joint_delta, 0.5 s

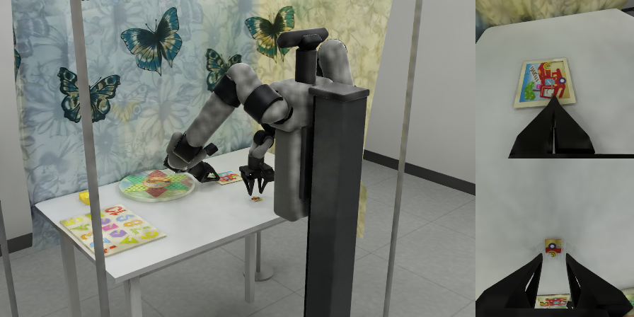R joints -72 39 -107 -115 -36 3 -52, 253 -50 29, 0 1 -100, 19 98 1, 40. L joints -31 20 -47 -64 6 -14 -62, 462 -40 16, -14 -82 -55, -98 20 -6, 0. Camera -1113 1165 818, 72 -60 -34, -64 -77 0

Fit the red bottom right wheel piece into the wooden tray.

R508498488493491515502501 L509502492511495508494500
